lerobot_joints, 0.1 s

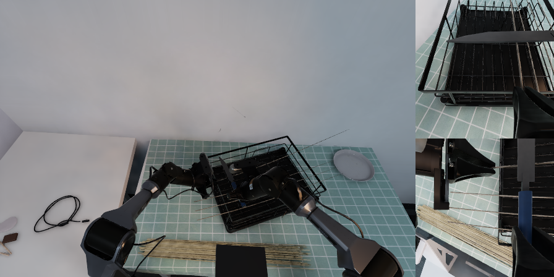R joints 43 92 -83 7 64 19, 276 -39 225, 21 31 -93, 36 -91 -22, 15. L joints -16 95 -65 -58 45 87, 348 51 174, 26 -71 -65, -93 -35 2, 3. Camera -50 53 925, 63 4 -77, 6 -100 0
{"right_j1.pos": 42.6, "right_j2.pos": 91.8, "right_j3.pos": -83.1, "right_j4.pos": 6.5, "right_j5.pos": 64.4, "right_j6.pos": 18.7, "right_grip.pos": 15, "left_j1.pos": -16.0, "left_j2.pos": 94.6, "left_j3.pos": -65.4, "left_j4.pos": -58.4, "left_j5.pos": 44.8, "left_j6.pos": 87.3, "left_grip.pos": 3}

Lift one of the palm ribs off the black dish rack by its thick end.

{"right_j1.pos": 42.6, "right_j2.pos": 91.8, "right_j3.pos": -83.1, "right_j4.pos": 6.5, "right_j5.pos": 64.4, "right_j6.pos": 18.7, "right_grip.pos": 0, "left_j1.pos": -18.2, "left_j2.pos": 95.7, "left_j3.pos": -68.5, "left_j4.pos": -58.0, "left_j5.pos": 42.8, "left_j6.pos": 83.6, "left_grip.pos": 0}
